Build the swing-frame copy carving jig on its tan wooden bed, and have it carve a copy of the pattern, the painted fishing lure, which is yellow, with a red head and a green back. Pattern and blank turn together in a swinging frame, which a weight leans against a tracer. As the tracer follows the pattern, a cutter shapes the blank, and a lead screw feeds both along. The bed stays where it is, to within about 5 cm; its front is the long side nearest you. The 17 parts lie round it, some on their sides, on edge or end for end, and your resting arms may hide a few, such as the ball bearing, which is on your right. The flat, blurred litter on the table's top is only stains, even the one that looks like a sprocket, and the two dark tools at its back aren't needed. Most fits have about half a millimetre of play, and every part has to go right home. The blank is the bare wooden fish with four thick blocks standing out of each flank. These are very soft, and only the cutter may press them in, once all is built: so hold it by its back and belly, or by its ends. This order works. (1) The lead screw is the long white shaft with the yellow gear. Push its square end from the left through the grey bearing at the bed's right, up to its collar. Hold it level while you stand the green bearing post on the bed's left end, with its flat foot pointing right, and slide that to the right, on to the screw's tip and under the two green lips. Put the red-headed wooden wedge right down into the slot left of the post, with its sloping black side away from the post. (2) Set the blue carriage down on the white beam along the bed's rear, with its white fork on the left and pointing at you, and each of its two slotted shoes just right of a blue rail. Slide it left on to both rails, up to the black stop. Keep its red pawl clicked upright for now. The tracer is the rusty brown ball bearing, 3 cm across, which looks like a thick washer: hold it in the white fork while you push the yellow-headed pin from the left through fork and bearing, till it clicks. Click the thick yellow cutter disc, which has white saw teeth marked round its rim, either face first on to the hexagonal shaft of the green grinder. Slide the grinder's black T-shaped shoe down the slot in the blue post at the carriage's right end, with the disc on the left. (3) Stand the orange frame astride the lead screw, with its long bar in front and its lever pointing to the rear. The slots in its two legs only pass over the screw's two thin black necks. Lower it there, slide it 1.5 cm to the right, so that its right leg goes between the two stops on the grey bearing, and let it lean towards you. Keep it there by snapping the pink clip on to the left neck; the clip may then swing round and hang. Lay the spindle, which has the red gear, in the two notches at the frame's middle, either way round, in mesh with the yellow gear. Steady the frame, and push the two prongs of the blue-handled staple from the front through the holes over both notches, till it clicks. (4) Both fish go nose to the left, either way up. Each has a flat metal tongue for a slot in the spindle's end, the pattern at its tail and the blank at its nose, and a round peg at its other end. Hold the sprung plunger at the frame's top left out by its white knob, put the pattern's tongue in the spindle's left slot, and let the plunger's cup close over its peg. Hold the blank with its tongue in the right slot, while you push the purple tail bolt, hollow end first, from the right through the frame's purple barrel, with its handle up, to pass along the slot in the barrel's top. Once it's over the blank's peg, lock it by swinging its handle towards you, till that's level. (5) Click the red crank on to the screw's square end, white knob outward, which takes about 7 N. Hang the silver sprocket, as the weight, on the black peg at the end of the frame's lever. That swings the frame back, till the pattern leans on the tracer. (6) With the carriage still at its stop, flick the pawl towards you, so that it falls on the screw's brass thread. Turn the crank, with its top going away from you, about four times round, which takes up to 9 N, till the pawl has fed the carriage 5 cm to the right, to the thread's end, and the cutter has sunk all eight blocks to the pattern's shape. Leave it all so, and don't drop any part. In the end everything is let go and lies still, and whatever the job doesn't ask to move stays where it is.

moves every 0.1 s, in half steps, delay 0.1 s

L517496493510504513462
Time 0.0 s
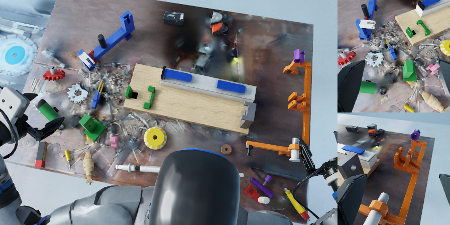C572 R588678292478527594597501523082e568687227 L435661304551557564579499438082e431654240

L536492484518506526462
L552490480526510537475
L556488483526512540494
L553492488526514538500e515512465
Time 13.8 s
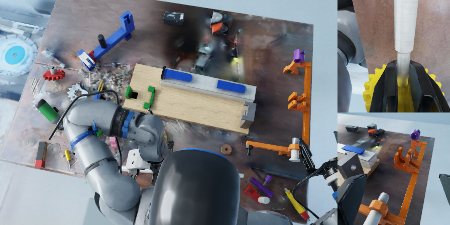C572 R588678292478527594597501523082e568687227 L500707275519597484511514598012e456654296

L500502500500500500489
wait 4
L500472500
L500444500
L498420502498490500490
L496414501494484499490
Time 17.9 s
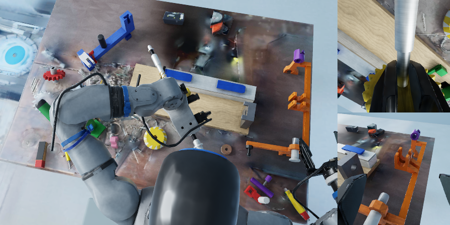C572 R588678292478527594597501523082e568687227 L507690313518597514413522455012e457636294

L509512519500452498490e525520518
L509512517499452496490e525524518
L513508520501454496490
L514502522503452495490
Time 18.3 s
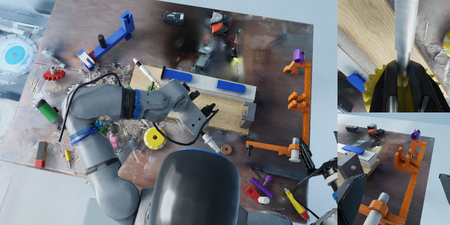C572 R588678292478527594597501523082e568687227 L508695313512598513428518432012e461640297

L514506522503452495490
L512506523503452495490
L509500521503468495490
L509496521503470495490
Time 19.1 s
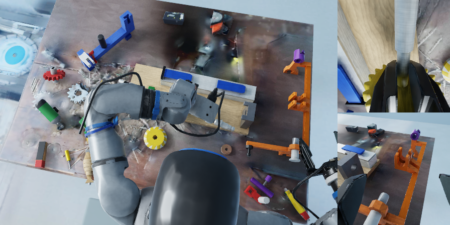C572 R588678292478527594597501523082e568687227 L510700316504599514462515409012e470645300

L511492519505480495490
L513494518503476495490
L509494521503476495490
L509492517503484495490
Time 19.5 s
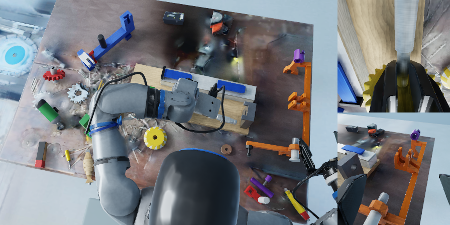C572 R588678292478527594597501523082e568687227 L510701318503599514473514405012e472647301

L508488515505492495490
L508488511506498497490
L509488509506500497490
L509488509506500497490
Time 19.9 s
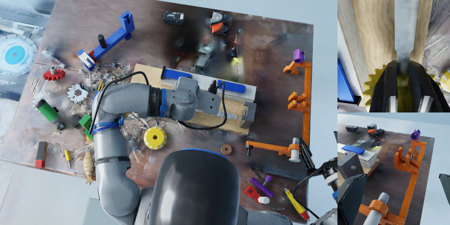C572 R588678292478527594597501523082e568687227 L510701318502599514478514404012e473648301

L508488511506500497490
L508488511505500495490
L508488511505500495490
L507488509506500497490
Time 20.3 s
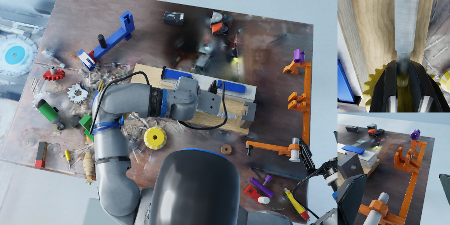C572 R588678292478527594597501523082e568687227 L510702318502599514478514403012e473648301

L507486509506500497490
L507488509506500497490
L507488509505500495490
L508486511507500495490
L510486511507500495490
L508486511506500497490
L507488509506500497490
L507488509506502497490
L507488509506502497490
L507488509506502497490
L508488511506500497490
L507488509506500497490
L507488509506500497490
L507488509506502497490
L507488509506502497490
L507488509506502497490
L508484511506500497490
L510482513506500497490
L510484513506502497490
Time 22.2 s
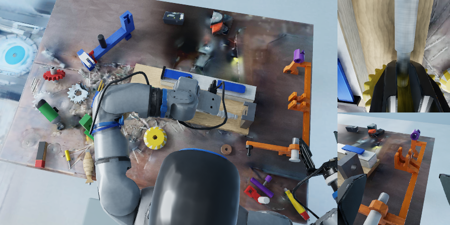C572 R588678292478527594597501523082e568687227 L510701318502599514479514403012e473648301

L510486513506502497490
L507488509506502497490
L505490509508500497490
L505490509508500497490
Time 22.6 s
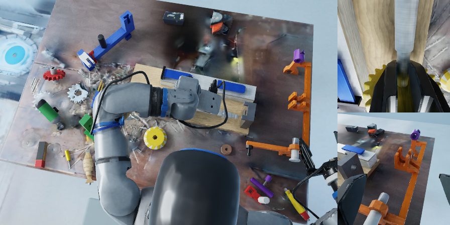C572 R588678292478527594597501523082e568687227 L511701319502599513478513403012e473648301

L505488509508500497490
L507486509505500495490
L507486509505500495490
L508486511505500495490
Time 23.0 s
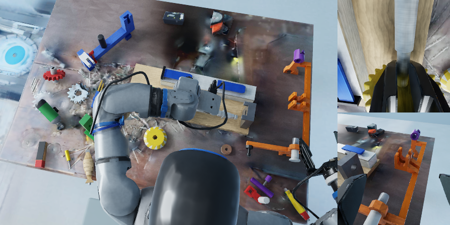C572 R588678292478527594597501523082e568687227 L510702318502599514478514403012e473648301

L507488509505500495490
L507488509505500495490
L508488511506500497490
L508486511506500497490
L508488511506500497490
L507486509506502497490
L507486509508502497490
L507488509508502497490
L508486511508500497490
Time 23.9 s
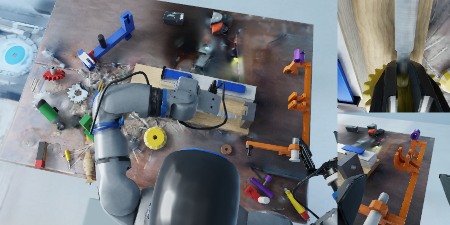C572 R588678292478527594597501523082e568687227 L510702318502599514478514403012e473648301

L508486511506500497490
L508486511506500497490
L508488511505502495490
L508486511506502497490
L508486511506500497490
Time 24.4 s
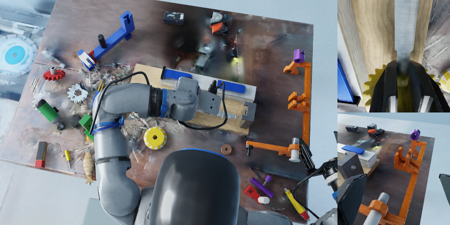C572 R588678292478527594597501523082e568687227 L510702318502599514478514403012e473648301

L506488511506500497490
L508488511508500497490
L508486511508500497490
L508486511508500497490
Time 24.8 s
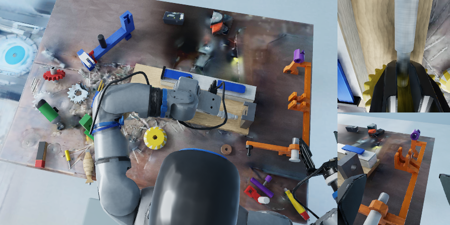C572 R588678292478527594597501523082e568687227 L510702318502599514478514403012e473648301

L507488509505502495490
L509488509505502495490
L512480514509502495490
L517474520513502492490
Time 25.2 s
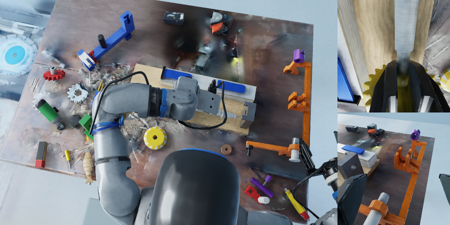C572 R588678292478527594597501523082e568687227 L510702319502599514479514403012e473648301

L517474520511502492490
L515476516511502492490
L512480514509502495490
L510482515509500495490
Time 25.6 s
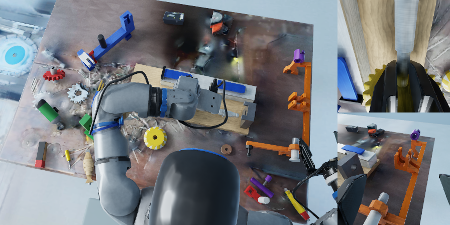C572 R588678292478527594597501523082e568687227 L511701319503599515478516404012e473647301

L510484515508500497490
L510482515507500495490
L510484513508502497490
L508484513508500497490
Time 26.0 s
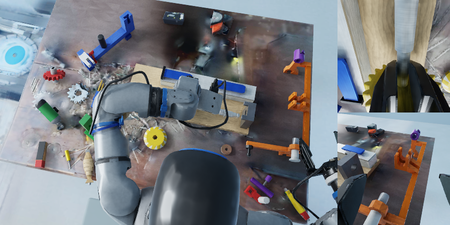C572 R588678292478527594597501523082e568687227 L511700319504599515478516404012e473647301

L508484513508500497490
L508484513508500497490
L508484513508502497490
L508484513508502497490
L508484513508500497490
L508484513510500497490
L508484513510500497490
L508484513507502495490
L510484513507502495490
L510484513507502495490
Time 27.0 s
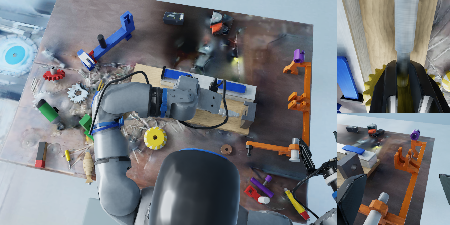C572 R588678292478527594597501523082e568687227 L511700319503599516479516404012e473647301

L510484513508500497490
L510484513508500497490
L510484513508500497490
L508484513507500495490
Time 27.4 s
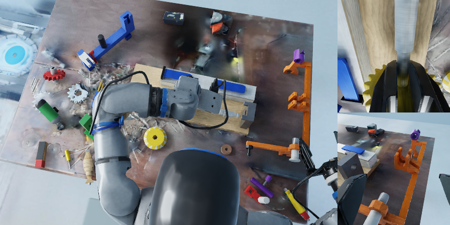C572 R588678292478527594597501523082e568687227 L511700319504599516478516404012e473647301

L508484513507502495490
L508484513507502495490
L508484513508500497490
L508484513508500497490
L508484511508500497490
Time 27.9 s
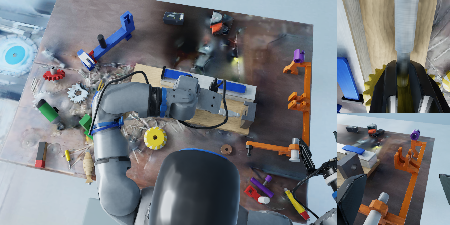C572 R588678292478527594597501523082e568687227 L511700319504599516478516404012e473647301

L510484511508502497490
L508484513508500497490
L510484513507500495490
L510484513508502497490
L514484514507502495490
L517486518507500495490
L519486519508500497490
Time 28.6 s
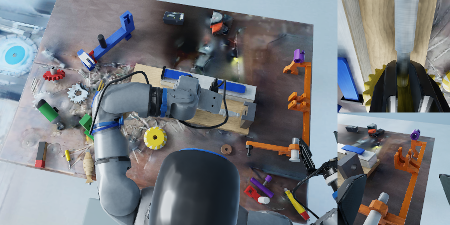C572 R588678292478527594597501523082e568687227 L512700319504599516478516404012e474647301

L519488519508500497490
L517488520506500497490
L515486520508500497490
L513486516508500497490
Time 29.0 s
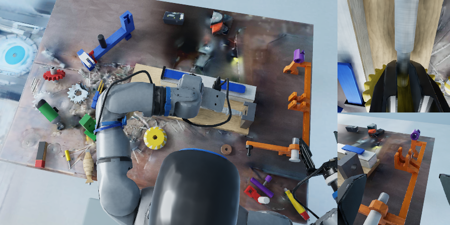C572 R588678292478527594597501523082e568687227 L513701320504599515479516404012e475648301

L510484515508500497490
L508484515508500497490
L508484515508502497490
L508484513508502497490
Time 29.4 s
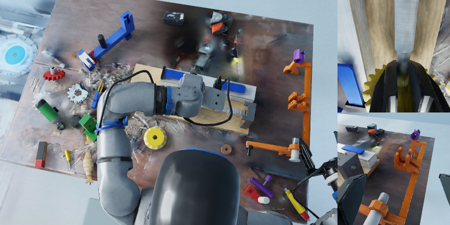C572 R588678292478527594597501523082e568687227 L514701321504599515479516403012e476648301

L508484513508502497490
L508484513508500497490
L508484513508500497490
L508484513508500497490
L508484513508500497490
L508484513508500497490
